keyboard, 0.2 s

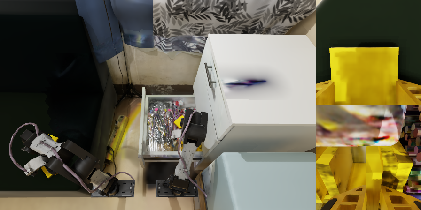R 214 1074 429, 15 99 1, -1 -1 100, 12. L -491 873 204, -22 94 -25, -74 1 68, 59. Camera 1299, 2 84 54, 100 -2 0

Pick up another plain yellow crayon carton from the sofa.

R> x12 L> r13 w3 j1 x12
